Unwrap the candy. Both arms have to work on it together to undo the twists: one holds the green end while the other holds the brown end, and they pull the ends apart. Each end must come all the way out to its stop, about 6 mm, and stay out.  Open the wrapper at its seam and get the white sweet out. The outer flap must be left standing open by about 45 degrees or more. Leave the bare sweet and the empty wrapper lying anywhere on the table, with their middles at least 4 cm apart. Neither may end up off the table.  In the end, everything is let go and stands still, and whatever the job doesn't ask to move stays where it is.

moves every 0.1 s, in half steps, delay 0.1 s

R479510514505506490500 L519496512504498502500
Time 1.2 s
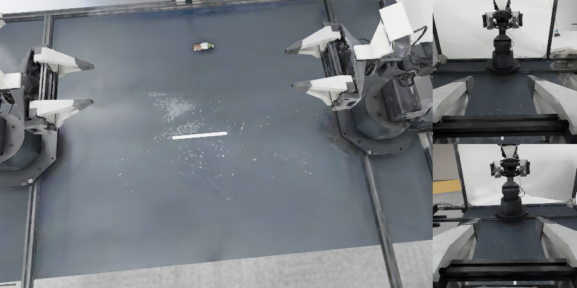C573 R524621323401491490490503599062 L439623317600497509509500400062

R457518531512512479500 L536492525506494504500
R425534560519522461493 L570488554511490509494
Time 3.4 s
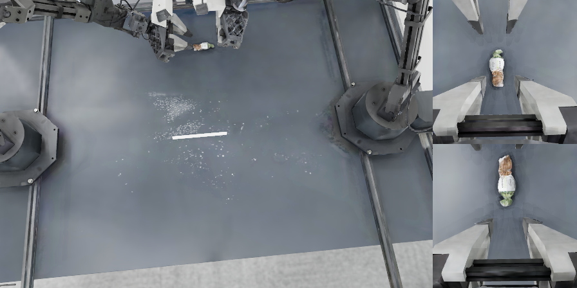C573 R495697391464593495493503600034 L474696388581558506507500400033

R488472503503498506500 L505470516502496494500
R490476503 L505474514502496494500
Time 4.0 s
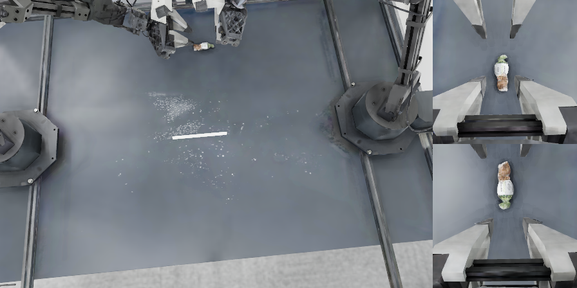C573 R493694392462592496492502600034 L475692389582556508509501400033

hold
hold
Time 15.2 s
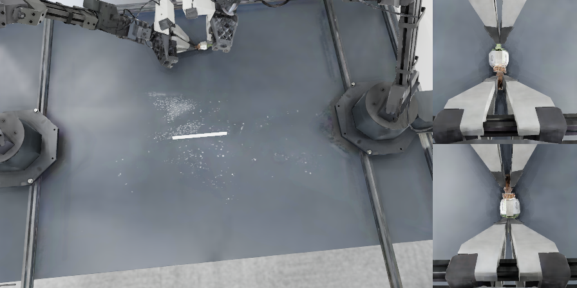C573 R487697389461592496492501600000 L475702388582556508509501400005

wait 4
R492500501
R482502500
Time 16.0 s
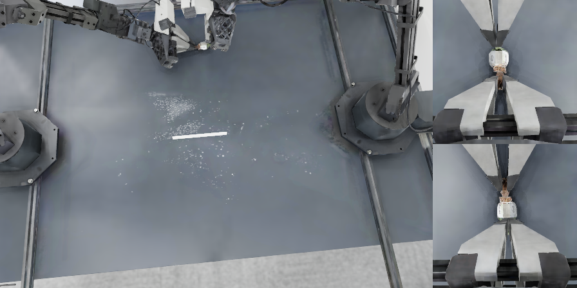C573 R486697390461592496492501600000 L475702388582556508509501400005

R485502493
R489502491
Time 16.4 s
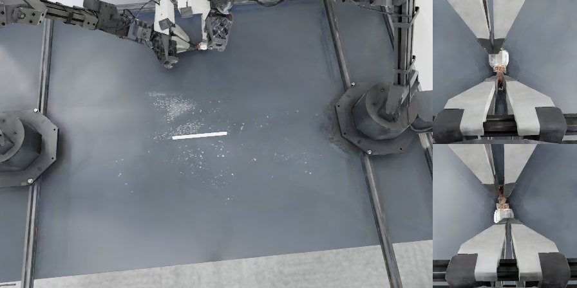C573 R484698391461592496492501600000 L475702388582556508509501400005

R495498492
R495498492
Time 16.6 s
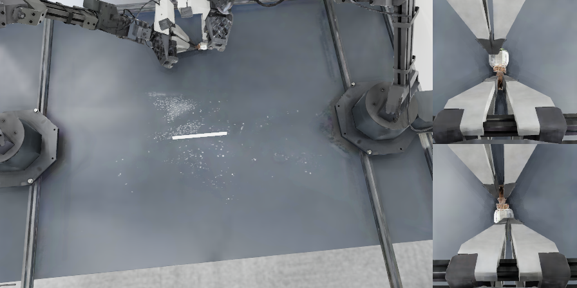C573 R484698391461592496492501600000 L475702388582556508509501400005

R497500492
R498500496
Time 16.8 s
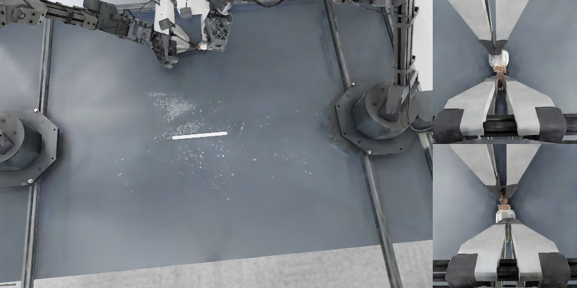C573 R484698390461592496492501600000 L475702388582556508509501400005

hold
hold
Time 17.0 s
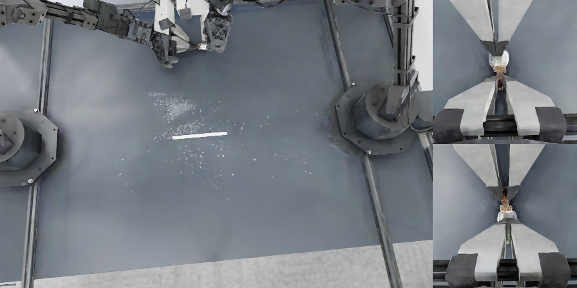C573 R484698390461592496492501600000 L475702388582556508509501400005

hold
R500502498
R500502496
R500504496
R502508496
R502508498
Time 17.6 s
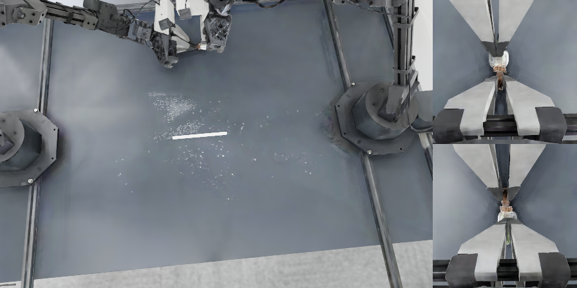C573 R483698390461592496492500600000 L475702388582556508509501400005

R502510498
R504512498
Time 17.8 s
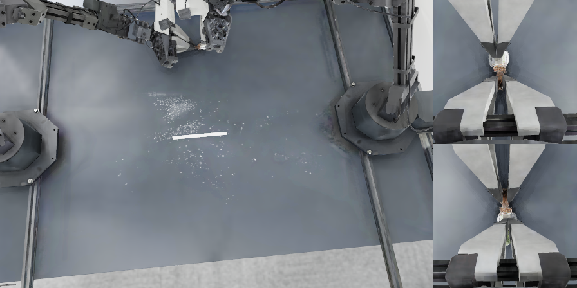C573 R483698390461592497492500600000 L475702388582556508509501400005

R504510496
R504508496498498498514
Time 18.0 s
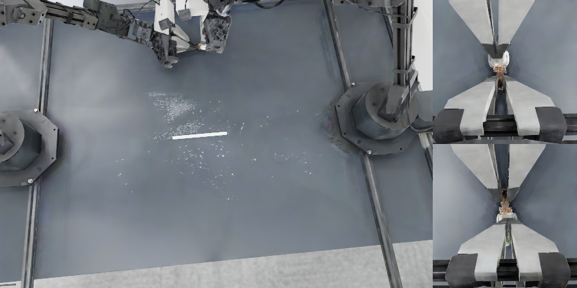C573 R483698390461592496492500600001 L475702388582556508509501400005

R504506496498498498509
R504506496498500498505
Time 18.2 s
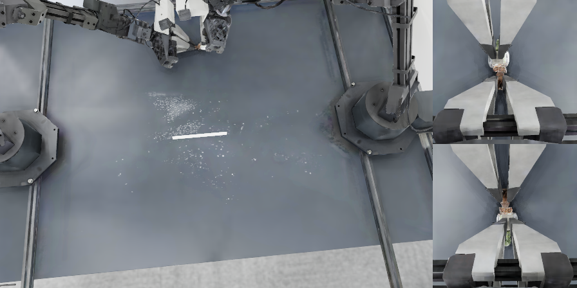C573 R483699389461592496492501600009 L475702388582556508509501400005

R504506498
R502504498
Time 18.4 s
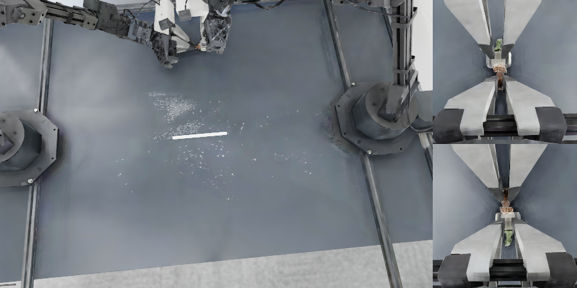C573 R483699389461592496492501600007 L475702388582556508509501400005

R502504498
R502502498
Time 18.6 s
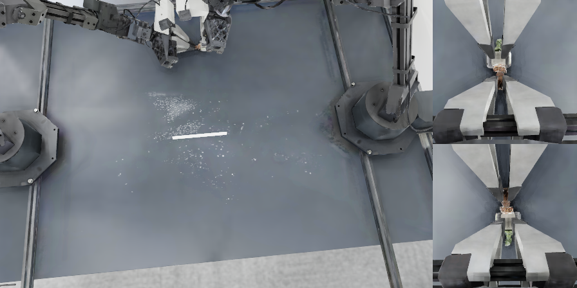C573 R484699389462592496492501600007 L475702388582556508509501400005

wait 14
R498500500500500502506
R500498502500500500506
R498498500500500500510
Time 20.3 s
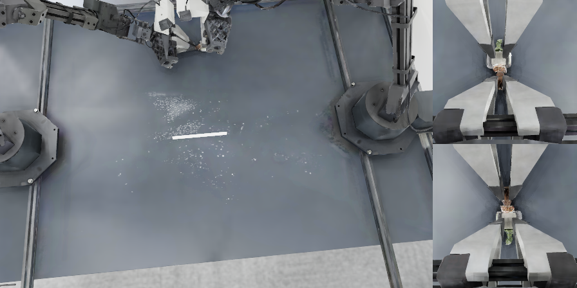C573 R484699389462592495492502600012 L475702388582556508509501400005

R498496502502500502507
R498496502
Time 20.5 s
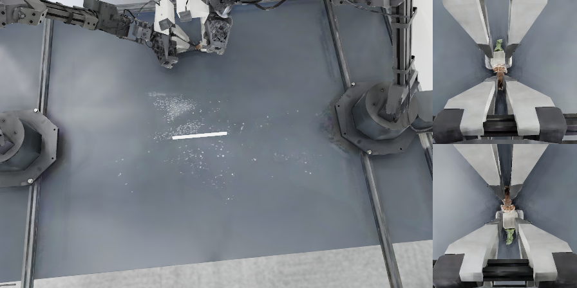C573 R484700389462592495492502600018 L475702388582556508509501400005

R498494502
R498494500
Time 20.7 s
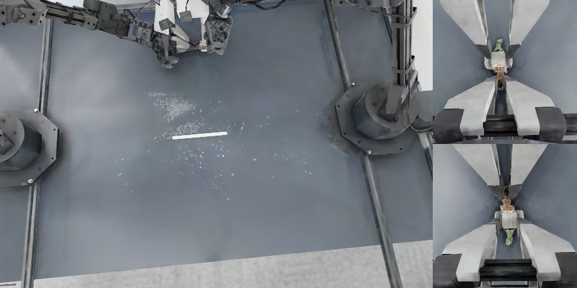C573 R484700389462592496492501600019 L475702388582556508509501400005

R498496500
hold
R498500500
R498500500
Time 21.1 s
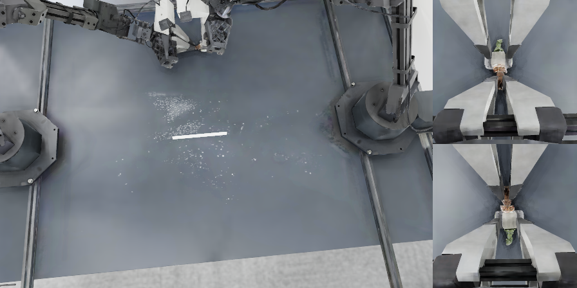C573 R484700389461592496492501600019 L475702388582556508509501400005

R500504502
R500508500 L500500500
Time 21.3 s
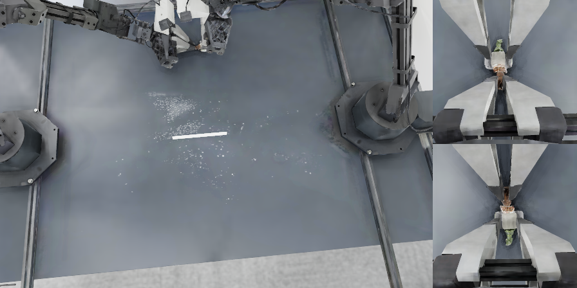C573 R484700389461592496492501600019 L475702388582556508509501400005

R500508500 L502498498
R500510500498500498506
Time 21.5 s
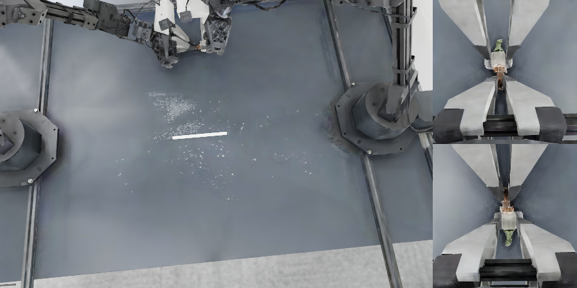C573 R483700389461592496492501600019 L475702388582556508509501400005

R502512500498500498506
R502510500
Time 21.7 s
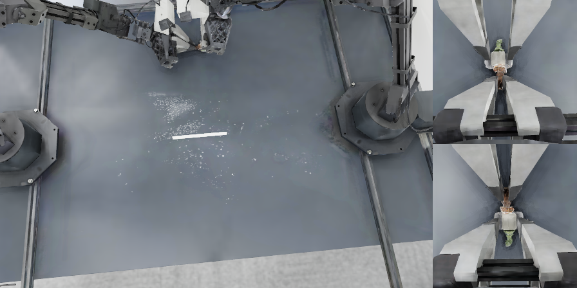C573 R484700389461592496492501600024 L475702388582556508509501400005

R500508502
R500504502
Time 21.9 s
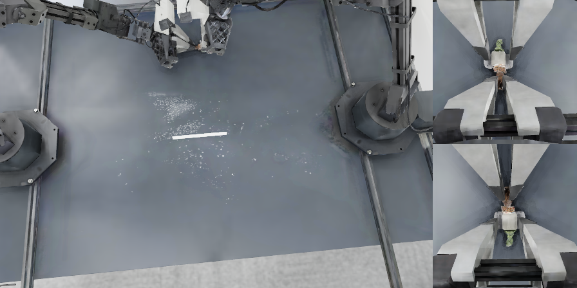C573 R484700389461592496492501600024 L475702388582556508509501400005

R500508502 L502496500
R500504502
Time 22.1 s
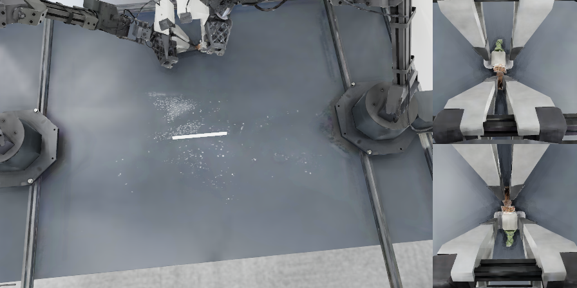C573 R484701389462592496492501600024 L475702388582556508509501400005

hold
hold
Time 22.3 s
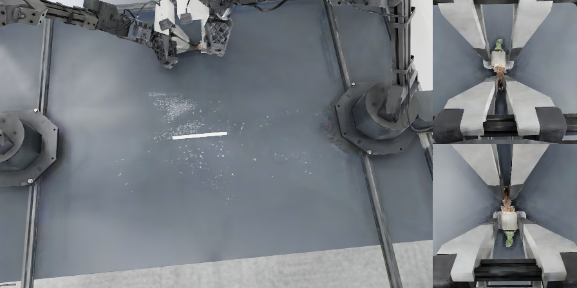C573 R484701389462592495492502600024 L475702388582556508509501400005

hold
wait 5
R498498502500500500485
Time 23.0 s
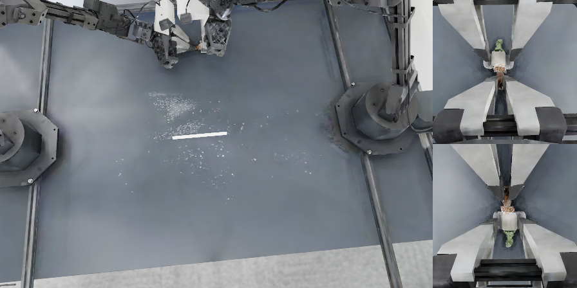C573 R484701389462592496492501600024 L475702388582556508509501400005

R500498500500500500485
R502500500500500500491
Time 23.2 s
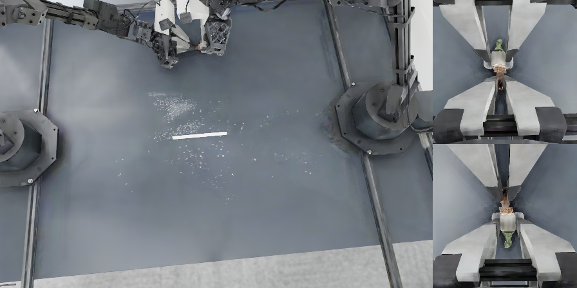C573 R484701389461592496492502600017 L475702388582556508509501400005

R502500500500500500494
R502500500500500500494
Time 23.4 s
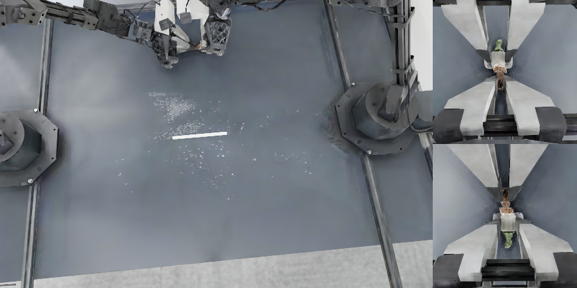C573 R484701389461592496492501600016 L475702388582556508509501400005

R502500498500498500494
R502498500500500500504 L500500500500500500516
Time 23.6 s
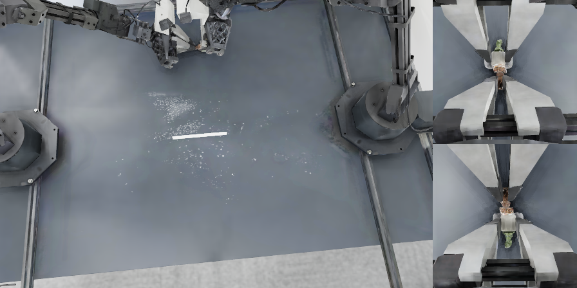C573 R484701389461592496491501600016 L475702388582556508509501400005

R500496500 L500500500500500500515
R500490498 L494494499500500500512
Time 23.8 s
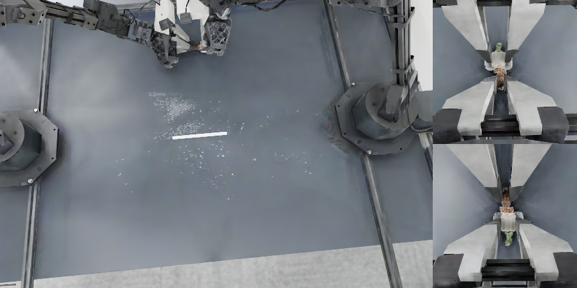C573 R484701389461592496491501600016 L475702388582556508509501400018

R500480500 L490492499
R504474500 L480486496
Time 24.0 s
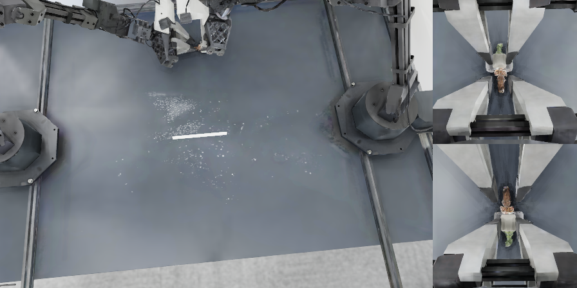C573 R484701389462592495491502600016 L476700388583555509509502400020

R504466502 L472484496
R520466506 L468474497
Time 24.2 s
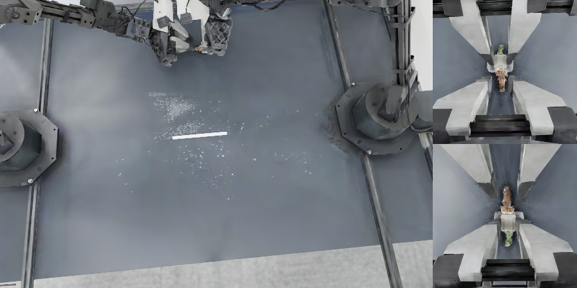C573 R484700388463593494491502600016 L474698387583555508509502400020

R540472507 L464470497
R561488511 L466468495
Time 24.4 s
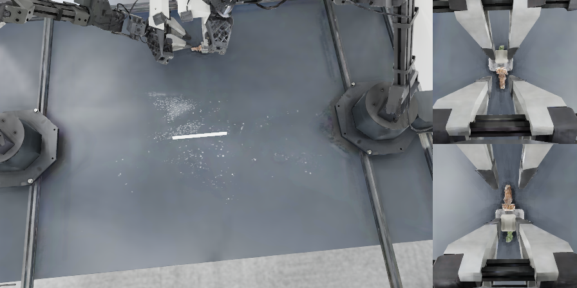C573 R487698388462593495491502600016 L472694387583555509509502400020

R571498514 L468470497
R561510511 L474482496
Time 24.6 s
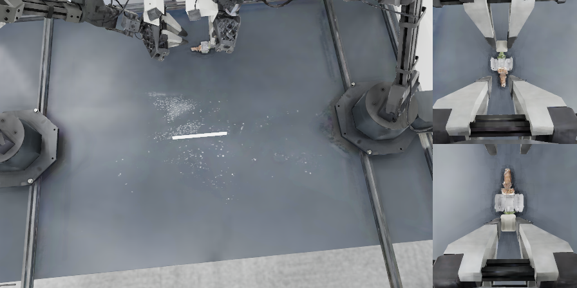C573 R494699390462592495491502600016 L470689387583555509509502400020

R547516508 L478492496
R528516502 L484502497
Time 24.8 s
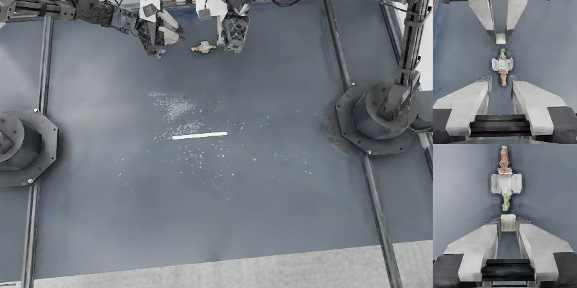C573 R498701390462592495491502600016 L469687387583555509509502400020

R516512499 L488510497
R508508501 L490514499
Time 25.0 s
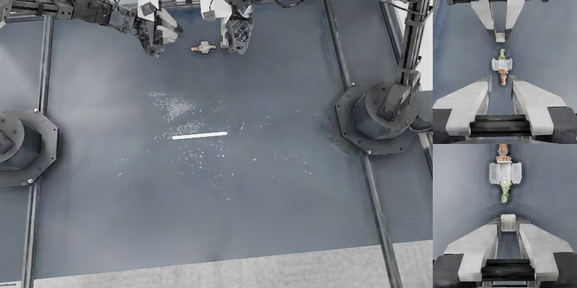C573 R498702390461592496491501600016 L469687387583555509509503400020

R506506501 L490514499
R506506501 L490514499
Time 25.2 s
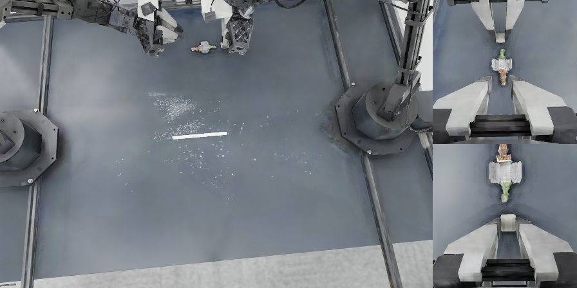C573 R498702391461592496491501600016 L469687387583555509509503400020

R508506499 L490514499
R508506499 L492512499
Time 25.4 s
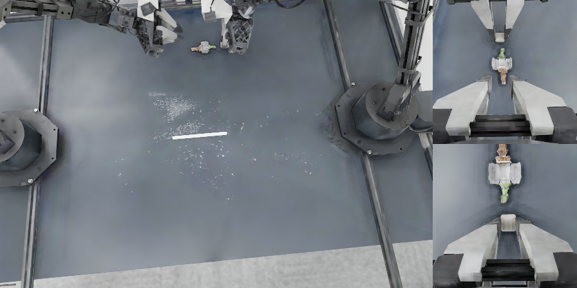C573 R498702391461592496491501600016 L468687387583555509509502400020

R508506499 L496512498
R508506499 L498510498
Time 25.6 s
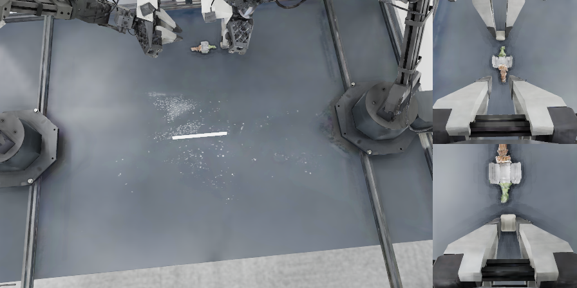C573 R498702391461592496492501600016 L468688387583555509509502400020

R504504498 L498508500
L498510498
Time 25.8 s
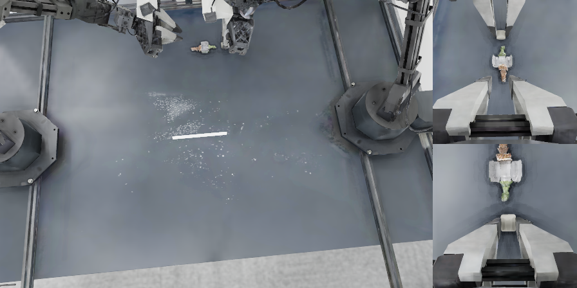C573 R499702390461592496492501600016 L467688387583556509509502400020

L498506500
L500506498
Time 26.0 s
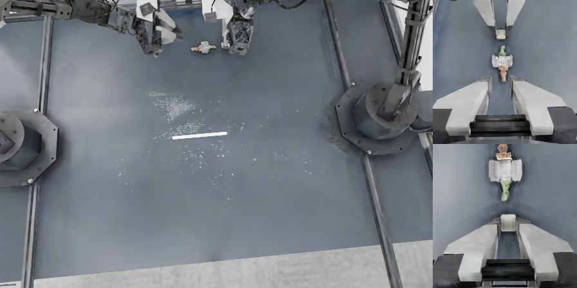C573 R499702390461592496492501600016 L467688387583556509509502400020

L500504498
hold
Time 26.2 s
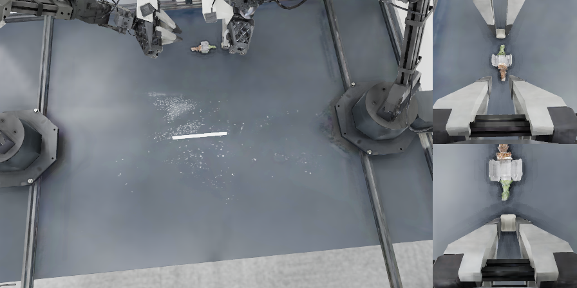C573 R499703390461592496492501600016 L467688387583556509509501400020

hold
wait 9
R500500500500500500514
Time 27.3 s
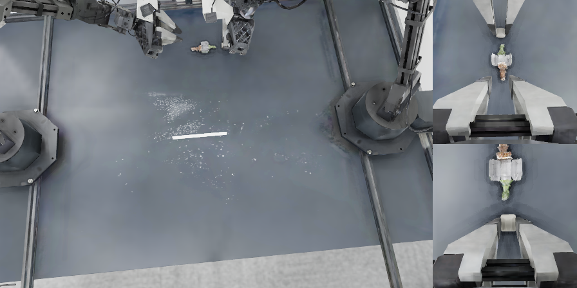C573 R499703390461592496492501600018 L467689387582556509509501400020

R500500502500500500514
R500500502500500500509
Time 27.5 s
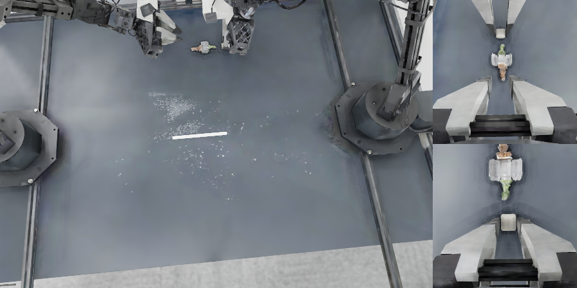C573 R499703390461592496492501600028 L467689387582556509510501400020

hold
hold
